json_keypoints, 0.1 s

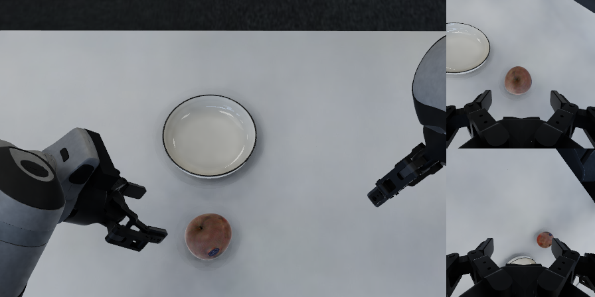R 408 -204 273, -13 33 -93, -63 70 33, 85. L 377 140 170, 15 -65 -74, -82 -50 27, 85. Camera 81 3 962, 47 4 -88, 9 -100 0
{"right": {"points": [423.2, -244.3, 385.5, 441.0, -241.2, 255.8, 374.7, -167.7, 290.9]}, "left": {"points": [359.2, 217.8, 259.1, 333.9, 113.6, 183.9, 420.4, 165.8, 155.7]}}

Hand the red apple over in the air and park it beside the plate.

{"right": {"points": [436.1, -243.1, 377.8, 448.4, -238.9, 247.5, 388.2, -162.2, 286.6]}, "left": {"points": [362.9, 211.8, 235.7, 341.2, 102.7, 166.5, 425.3, 156.7, 134.7]}}
